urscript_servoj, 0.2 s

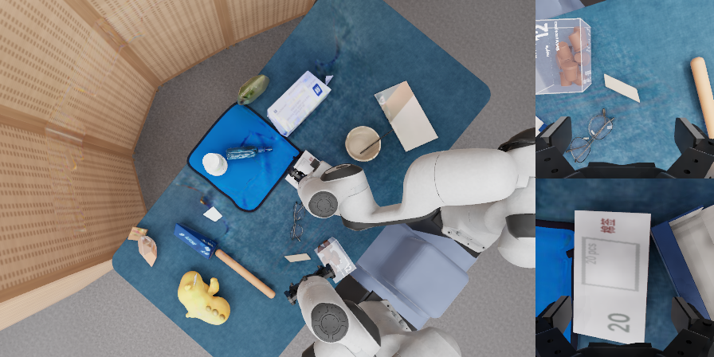R joints 11 27 21 -122 -41 144 104, 507 28 60, 18 -17 -97, -98 -10 -16, 85. L joints -7 -37 9 -162 7 126 148, 327 261 229, 1 0 -100, 28 96 0, 85. Camera 569 161 1167, 3 -4 -100, -76 -65 0
servoj([0.1941, 0.4652, 0.3607, -2.1260, -0.7208, 2.5120, 1.8152]) # right
rq_move(0) # right
servoj([-0.1157, -0.6393, 0.1639, -2.8336, 0.1180, 2.2000, 2.5807]) # left
rq_move(1) # left

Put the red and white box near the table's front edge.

servoj([0.1968, 0.5147, 0.3463, -2.0831, -0.7291, 2.5150, 1.8219]) # right
rq_move(0) # left
